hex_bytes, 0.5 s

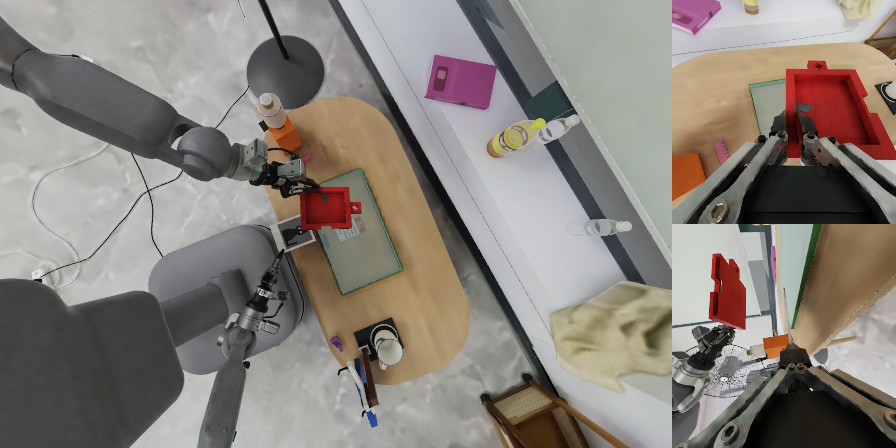R -175 773 -39, 37 18 91, -7 98 -17, 3. L -52 661 143, 69 72 -7, 6 -15 -99, 14. Camera 841, 0 100 6, 100 0 0

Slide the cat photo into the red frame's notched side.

B785B67217DC89F840FFF800800800800800800FFF
